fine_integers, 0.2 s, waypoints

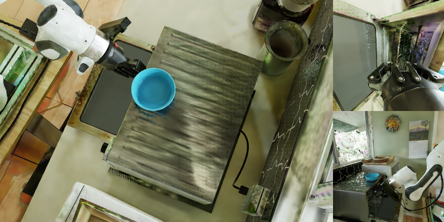R 507 267 153, 76 9 -64, 63 11 77, 31. Camera 755 -52 1372, -12 21 -97, 88 48 0
50670,26696,15324,15809,18376,8323,3099

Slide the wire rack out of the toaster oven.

51837,27288,14778,16059,18267,8550,2751
